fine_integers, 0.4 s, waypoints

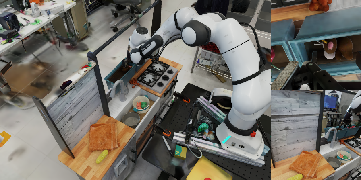R 753 -157 295, 34 -3 -94, 12 99 1, 64. Camera 88 700 1267, 38 -54 -75, -82 -57 0
75345,-15692,29462,1684,27895,-156,6358

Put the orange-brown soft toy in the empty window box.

65833,-15272,29667,2947,26872,-1042,6340
